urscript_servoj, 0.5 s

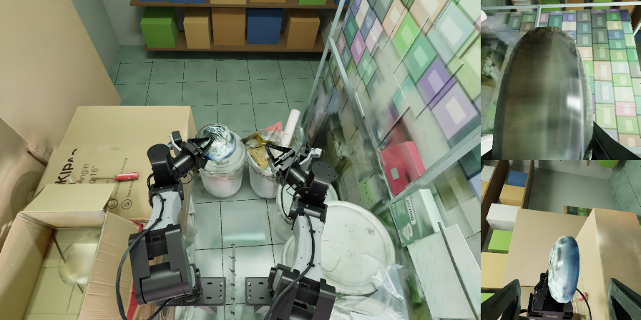R joints -19 64 33 22 -55 74, 341 -103 392, 80 60 -9, 3 -18 -98, 71. L joints 13 81 40 31 55 -81, 392 82 371, 73 -68 -10, 7 -8 99, 39. Camera -94 1 1041, 54 -2 -84, -1 -100 2
servoj([-0.3250, 1.1111, 0.5809, 0.3788, -0.9598, 1.2850]) # right
rq_move(71) # right
servoj([0.2210, 1.4087, 0.7014, 0.5353, 0.9655, -1.4159]) # left
rq_move(155) # left

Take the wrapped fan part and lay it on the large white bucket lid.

servoj([-0.2094, 1.1533, 0.4287, 0.7015, -0.9935, 1.5692]) # right
rq_move(70) # right
servoj([0.0061, 1.3707, 0.5610, 0.7918, 0.7869, -1.5779]) # left
rq_move(182) # left
